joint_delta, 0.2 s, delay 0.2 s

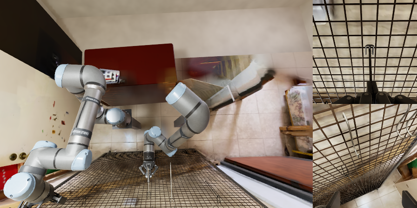R joints -96 -69 -92 -83 82 15, 405 -518 1595, 41 -19 -89, -40 -92 1, 88. L joints -136 -107 -129 -95 -130 20, 421 -85 1359, 93 -4 37, 4 100 1, 4. Camera 151 -21 2401, -20 1 -98, 6 100 0

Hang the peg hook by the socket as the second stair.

L511407475704539548496
